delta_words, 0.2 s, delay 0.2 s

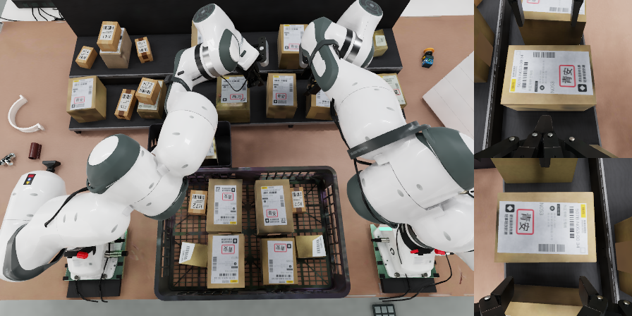R 240 872 602, -27 96 1, 3 0 100, 79. L 77 865 605, 48 88 -1, -2 0 -100, 0. Camera 1040, -1 94 34, 100 1 0

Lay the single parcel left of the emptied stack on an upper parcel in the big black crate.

R right 1 up 1 near 1 tipaway 0 open 1 L right 2 up 3 tipaway 0
